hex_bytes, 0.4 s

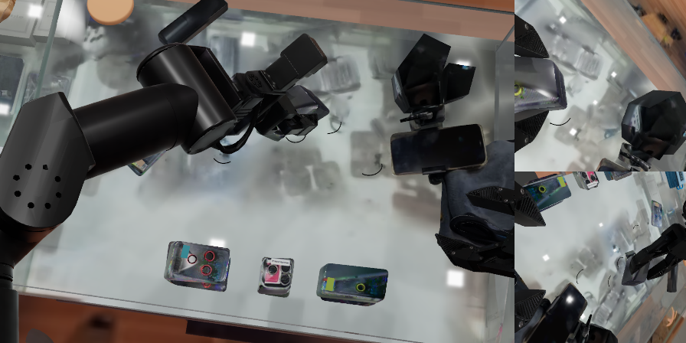R 285 906 232, -52 75 42, 64 1 77, 74. L 71 1002 458, 43 82 37, 55 9 -83, 61. Camera 1061, 0 95 32, 100 0 0

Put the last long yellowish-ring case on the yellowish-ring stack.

80080080080080080046E80C7F37F28008057FF731
